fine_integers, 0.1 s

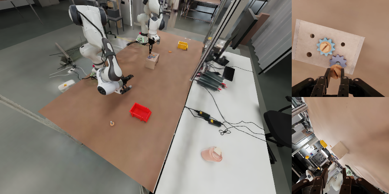R 436 -566 228, 3 93 -37, -63 -27 -73, 34. L 377 -37 204, -2 0 -100, 37 -93 -1, 25. Camera 853 -1147 882, -23 55 -80, 88 46 6
43569,-56627,22762,-18488,6747,4150,3413,37735,-3721,20367,-30758,-5926,353,2488

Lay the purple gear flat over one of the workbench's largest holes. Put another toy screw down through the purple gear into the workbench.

43565,-56630,22756,-18497,6747,4156,3466,37755,-3759,20008,-30784,-5931,333,29
